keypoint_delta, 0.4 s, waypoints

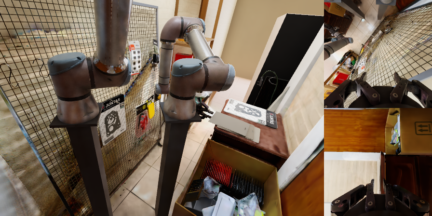R 386 552 849, 81 1 -59, -1 100 1, 31. L -316 -54 898, -12 86 49, -98 -3 -19, 87. Camera 563, 5 53 85, 100 -9 0

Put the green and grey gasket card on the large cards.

R516504490498491499500500499 L500500500496500499504500501
